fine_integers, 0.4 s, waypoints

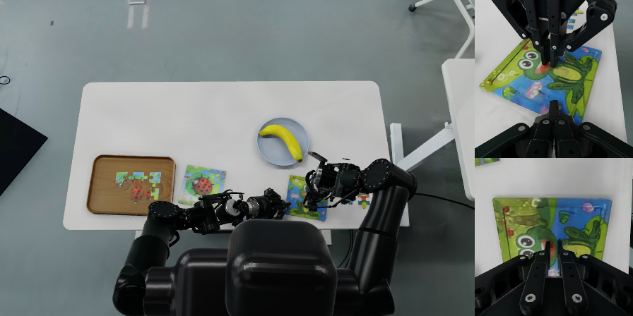R 315 -224 18, 0 0 -100, -99 14 0, 12. L 286 -140 18, 21 -78 -59, -96 -26 0, 0. Camera 20 29 1296, 32 1 -95, 3 -100 0
31470,-22415,1807,20597,-23694,11,1187,28649,-14044,1834,19038,-14514,9708,0

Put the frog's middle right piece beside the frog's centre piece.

31631,-24965,4274,20871,-23531,-25,0,28658,-13171,891,19370,-14642,9473,0
